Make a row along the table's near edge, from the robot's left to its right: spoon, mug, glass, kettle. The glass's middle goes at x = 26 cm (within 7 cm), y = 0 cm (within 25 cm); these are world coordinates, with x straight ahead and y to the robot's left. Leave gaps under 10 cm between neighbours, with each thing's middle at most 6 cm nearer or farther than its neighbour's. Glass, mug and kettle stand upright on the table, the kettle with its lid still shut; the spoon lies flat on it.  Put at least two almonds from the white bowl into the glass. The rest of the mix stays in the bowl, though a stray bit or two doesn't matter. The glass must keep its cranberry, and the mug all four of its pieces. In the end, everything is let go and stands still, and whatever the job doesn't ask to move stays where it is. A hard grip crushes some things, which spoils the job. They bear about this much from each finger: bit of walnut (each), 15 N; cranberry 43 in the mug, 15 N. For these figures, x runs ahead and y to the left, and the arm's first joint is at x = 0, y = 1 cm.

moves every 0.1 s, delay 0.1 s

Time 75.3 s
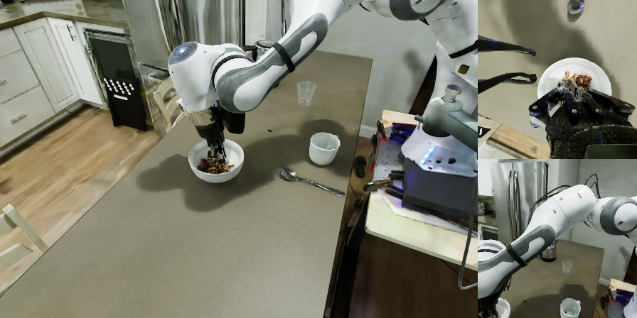C542 R491640411520597514494516401016e587531425

R510499501498502498500
R509498500498501499500
R509497500497501499500
R508497500
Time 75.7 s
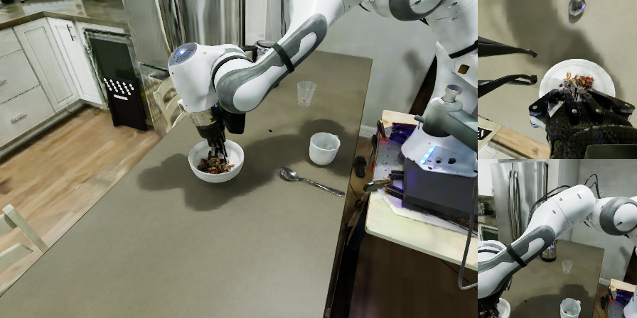C542 R492641412521597515493516402016e587531425

R508497499
R506496499
R505495498
R503495498
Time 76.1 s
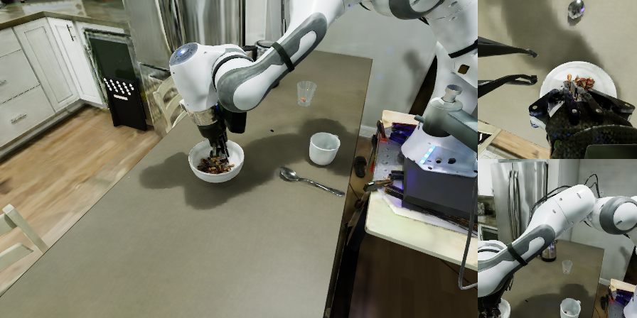C542 R493641412522597513491515402016e588531426

R501497498
hold
R498502500
R497503500
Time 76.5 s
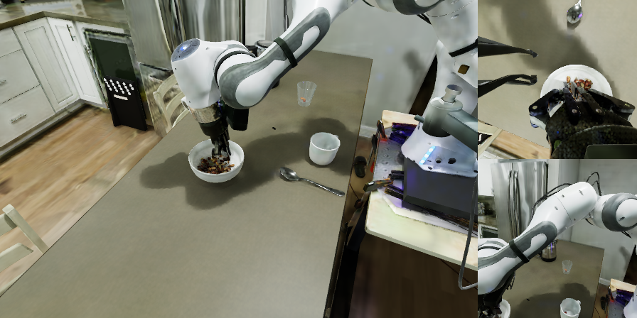C542 R494639412523597512491514401016e589529426

R497503501
R497502500
R497501500
R498501500
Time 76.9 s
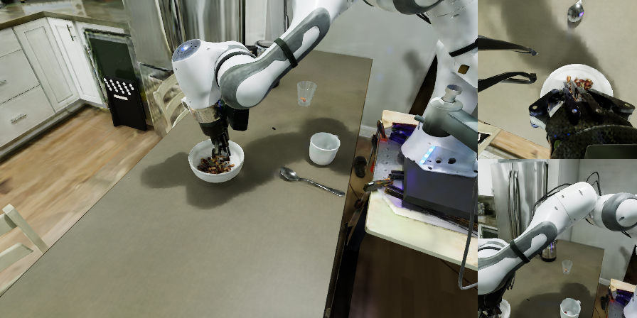C542 R494640412522597512492514401016e589529427

R498501500
R498501500
R498501500
R505504499500499493500
R512507498500497486500
R516509498500496481500
R514510496500496480500
R509510495500497483500
